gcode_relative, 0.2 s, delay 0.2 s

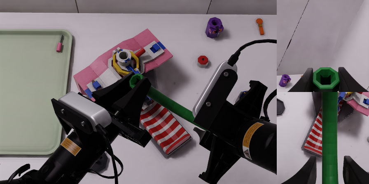R 183 -110 304, 48 35 -80, 83 -48 29, 27. L 231 8 354, 80 -60 8, -56 -70 44, 25. Camera -28 -8 864, 43 2 -90, 2 -100 -1

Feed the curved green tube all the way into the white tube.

T1 G91 G1 X0.0 Y0.0 Z0.0 A0.0 B0.0 C0.0 S27.2
T2 G91 G1 X0.0 Y0.0 Z0.0 A0.0 B0.0 C0.0 S15.4
